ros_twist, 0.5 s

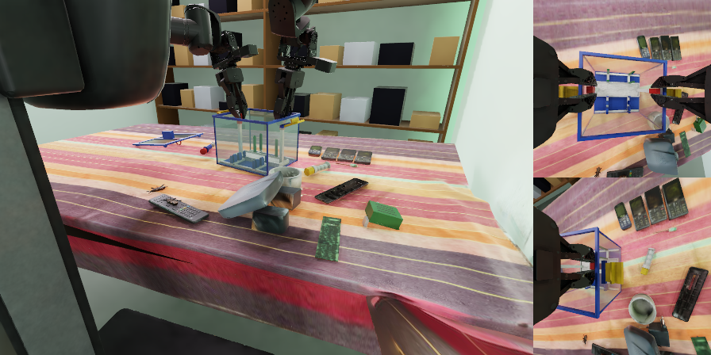R 505 -185 151, 5 19 -98, -96 29 0, 16. L 554 -23 151, -9 -30 -95, -96 29 0, 16. Camera -361 -415 321, 88 28 -38, 31 -95 0

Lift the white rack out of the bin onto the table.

right_twist: {linear: {x: -0.002, y: 0.000, z: 0.060}, angular: {x: 0.00, y: 0.00, z: 0.00}}
right_gripper: {position: 0.000}
left_twist: {linear: {x: 0.000, y: 0.001, z: 0.059}, angular: {x: 0.00, y: 0.00, z: 0.00}}
left_gripper: {position: 0.000}
